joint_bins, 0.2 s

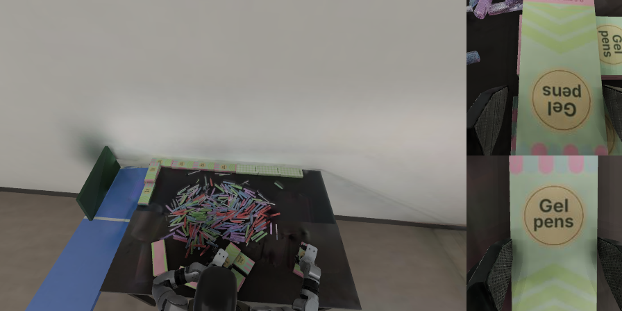R joints -23 -61 -2 29 68 59 -11, 282 -395 22, 45 -21 -87, -41 -91 1, 63. L joints -37 39 -51 -33 -87 44 60, 240 3 44, 57 -37 -73, -51 -86 4, 75. Camera -57 -27 1113, 69 3 -73, 8 -100 3

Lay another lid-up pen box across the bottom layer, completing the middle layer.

128 127 129 129 128 128 131 149 123 134 136 119 109 129 137 234
